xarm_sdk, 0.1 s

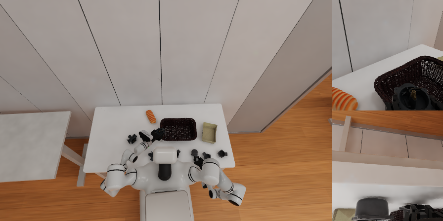R 206 -268 23, 86 19 -48, -22 98 0, 20. L 374 16 169, 68 -56 -47, -64 -77 0, 54. Camera -190 -2 1444, 51 -3 -86, -5 -100 0
right.set_servo_cartesian([206.0, -267.7, 23.2, -179.8, 61.6, -167.4])
right.set_gripper_position(273)
left.set_servo_cartesian([374.3, 16.1, 168.7, 179.8, -62.1, -39.5])
left.set_gripper_position(739)

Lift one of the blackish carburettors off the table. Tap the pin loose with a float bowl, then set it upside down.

right.set_servo_cartesian([200.2, -269.6, 17.6, -179.5, 60.2, -167.1])
right.set_gripper_position(0)
left.set_servo_cartesian([374.3, 16.2, 168.8, 179.9, -62.1, -39.6])
left.set_gripper_position(178)
